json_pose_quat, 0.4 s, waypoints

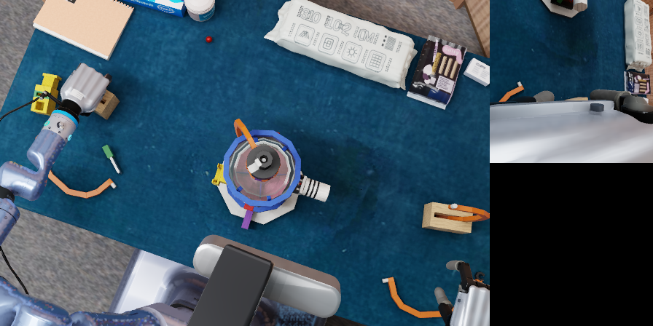R 307 -385 284, 39 51 -77, 88 2 47, 41, tips -23 76 135, -29 135 135, -29 84 76, -47 87 73, -63 88 64. L 446 451 49, 0 0 -100, 98 -21 0, 64, tips 33 67 137, 38 149 134, 36 85 76, 53 87 71, 71 91 66. Camera 214 -22 1363, 16 6 -99, 35 -94 0
{"right": {"position": [0.307, -0.385, 0.284], "rotation": [0.018, -0.610, -0.714, -0.342], "gripper": 0.041, "thumb": [-0.023, 0.076, 0.135], "index": [-0.029, 0.135, 0.135], "middle": [-0.029, 0.084, 0.076], "ring": [-0.047, 0.087, 0.073], "little": [-0.063, 0.088, 0.064]}, "left": {"position": [0.446, 0.451, 0.049], "rotation": [0.000, 0.776, 0.630, -0.003], "gripper": 0.064, "thumb": [0.033, 0.067, 0.137], "index": [0.038, 0.149, 0.134], "middle": [0.036, 0.085, 0.076], "ring": [0.053, 0.087, 0.071], "little": [0.071, 0.091, 0.066]}}

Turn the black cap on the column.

{"right": {"gripper": 0.048, "index": [-0.029, 0.134, 0.134]}, "left": {"position": [0.381, 0.439, 0.179], "rotation": [0.166, 0.754, 0.634, -0.042], "gripper": 0.072}}
